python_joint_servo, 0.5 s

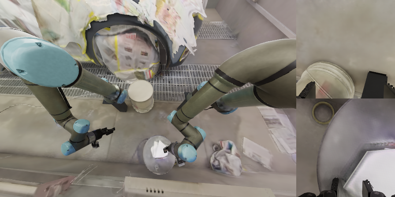R joints 225 -68 129 -157 -93 118, -414 -148 370, -3 10 -99, -30 95 11, 34. L joints 244 -73 135 -120 -85 150, -297 366 363, 43 -30 -85, 1 94 -33, 88. Camera -352 5 1147, 43 4 -90, 5 -100 -2
right.servo_j([3.920, -1.179, 2.255, -2.745, -1.625, 2.054])
right.gripper.move(0.034)
left.servo_j([4.263, -1.277, 2.351, -2.100, -1.479, 2.619])
left.gripper.move(0.088)

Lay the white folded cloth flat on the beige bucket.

right.servo_j([3.918, -1.165, 2.259, -2.760, -1.624, 2.051])
